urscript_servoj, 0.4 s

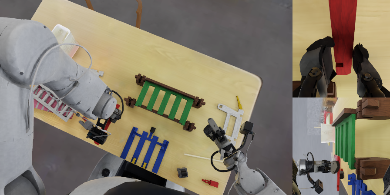R joints -37 -24 -9 -99 42 -33 -6, 390 -143 117, 63 76 -18, 2 -24 -97, 119. L joints -33 -76 79 -118 102 -14 -2, 273 230 57, 0 -1 -100, 7 100 -1, 23. Camera 204 42 920, 22 9 -97, 39 -92 0
servoj([-0.6479, -0.4177, -0.1614, -1.7339, 0.7373, -0.5679, -0.1024]) # right
rq_move(2) # right
servoj([-0.5750, -1.3319, 1.3810, -2.0628, 1.7858, -0.2371, -0.0316]) # left
rq_move(206) # left

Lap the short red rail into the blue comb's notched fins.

servoj([-0.6549, -0.4166, -0.1623, -1.7551, 0.6639, -0.5641, -0.1749]) # right
rq_move(87) # right
servoj([-0.6105, -1.3270, 1.3859, -2.0867, 1.7823, -0.2387, -0.0156]) # left
rq_move(255) # left
